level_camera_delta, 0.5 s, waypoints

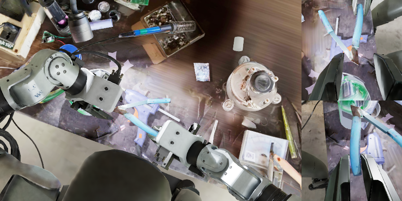R 9 908 71, -72 57 40, 51 4 86, 12. L -75 866 118, 56 77 -32, -46 -3 -89, 37. Camera 1017, 0 99 15, 100 0 0

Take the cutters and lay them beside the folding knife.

R493486508502495500488 L511500492502503501499
